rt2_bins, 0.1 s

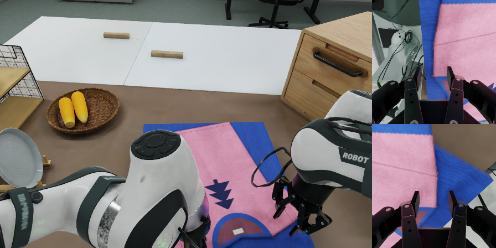R 274 -206 107, -14 20 -97, -81 -58 0, 47. L 194 -10 110, 3 -24 -97, 99 12 0, 47. Camera -65 20 702, 75 4 -66, 7 -100 2

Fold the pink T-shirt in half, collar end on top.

0 127 128 125 127 127 128 118 128 128 126 128 128 128 118
